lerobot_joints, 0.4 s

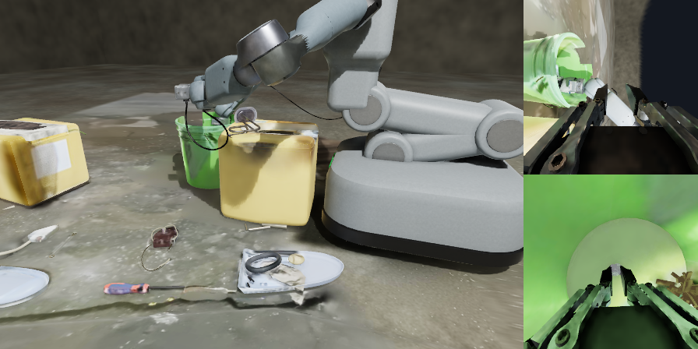R joints -172 -83 61 32 65 6 -38, 592 -127 66, 8 25 -96, 99 7 10, 15. L joints 16 -31 43 -95 -148 21 16, 551 45 462, 50 -86 -9, 4 -7 100, 30. Camera -60 1206 633, 28 -88 -38, -95 -30 0
{"right_j1.pos": -171.5, "right_j2.pos": -82.6, "right_j3.pos": 60.6, "right_j4.pos": 31.5, "right_j5.pos": 65.0, "right_j6.pos": 5.7, "right_j7.pos": -37.7, "right_grip.pos": 14, "left_j1.pos": 16.2, "left_j2.pos": -30.9, "left_j3.pos": 42.6, "left_j4.pos": -95.4, "left_j5.pos": -147.8, "left_j6.pos": 20.6, "left_j7.pos": 15.5, "left_grip.pos": 30}

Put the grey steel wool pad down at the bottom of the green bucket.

{"right_j1.pos": -171.4, "right_j2.pos": -82.6, "right_j3.pos": 60.6, "right_j4.pos": 31.8, "right_j5.pos": 65.0, "right_j6.pos": 5.7, "right_j7.pos": -37.4, "right_grip.pos": 36, "left_j1.pos": 16.2, "left_j2.pos": -30.9, "left_j3.pos": 42.6, "left_j4.pos": -95.4, "left_j5.pos": -147.8, "left_j6.pos": 20.6, "left_j7.pos": 15.5, "left_grip.pos": 31}
